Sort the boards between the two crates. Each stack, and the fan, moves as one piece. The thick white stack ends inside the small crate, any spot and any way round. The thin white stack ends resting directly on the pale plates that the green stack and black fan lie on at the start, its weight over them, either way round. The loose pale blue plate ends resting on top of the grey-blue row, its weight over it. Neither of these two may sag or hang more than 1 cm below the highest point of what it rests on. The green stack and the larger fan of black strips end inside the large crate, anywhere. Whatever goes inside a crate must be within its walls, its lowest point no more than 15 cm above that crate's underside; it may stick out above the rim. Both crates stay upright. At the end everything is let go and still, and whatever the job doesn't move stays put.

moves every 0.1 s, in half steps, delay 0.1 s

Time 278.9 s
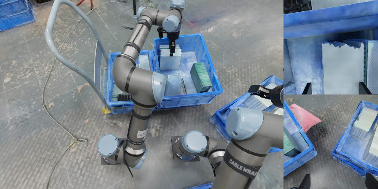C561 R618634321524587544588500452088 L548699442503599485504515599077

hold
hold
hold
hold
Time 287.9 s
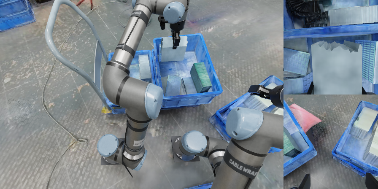C561 R618634321524587544588500452088 L545662424503600499499501600065

L495466484
L498478490
L498484495
L500488496
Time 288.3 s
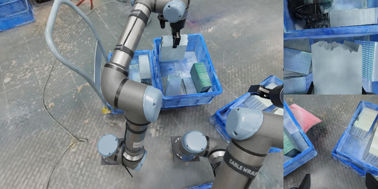C561 R618634321524587544588500452088 L544659422503600500499500600065

L499490497
L501490498
L501492498
L500496500
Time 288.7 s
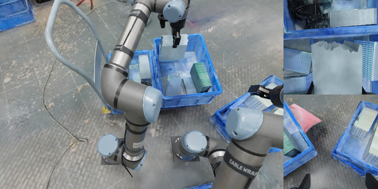C561 R618634321524587544588500452088 L544658422503600501499499600065

hold
hold
hold
hold
